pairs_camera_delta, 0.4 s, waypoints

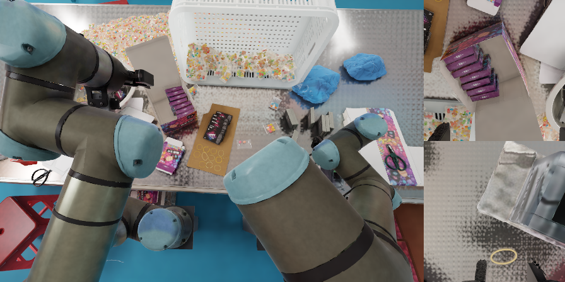R 437 72 815, 2 37 93, 33 87 -35, 36. L -220 -156 534, 2 -10 100, -100 1 2, 88. Camera 852, -2 -37 -93

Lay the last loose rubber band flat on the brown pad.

R: position x=+0 y=+18 z=+45 rotation rx=-0.1 ry=+0.0 rz=+0.0 grip=+1
